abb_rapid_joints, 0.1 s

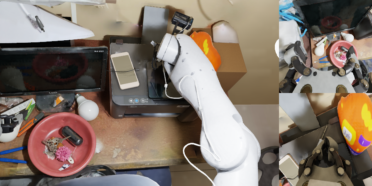R joints 24 -77 -52 -39 60 36 30, 722 -303 243, 59 -26 -76, -40 -91 0, 0. L joints 69 -54 -86 -135 56 21 -80, 461 244 305, 82 -12 -56, -15 -99 -1, 121. Camera 144 5 1037, 44 -18 -88, -8 -98 16
T_ROB_R: MoveAbsJ [24.1,-77.4,-52.4,-39.3,59.6,35.7,30.0], vmax, fine, tool0;
T_ROB_R: g_MoveTo 0.0;
T_ROB_L: MoveAbsJ [69.1,-54.0,-86.1,-135.0,56.5,21.3,-79.8], vmax, fine, tool0;
T_ROB_L: g_MoveTo 120.6;

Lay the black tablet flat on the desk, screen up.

T_ROB_R: MoveAbsJ [22.3,-78.8,-52.8,-35.8,59.4,35.6,30.8], vmax, fine, tool0;
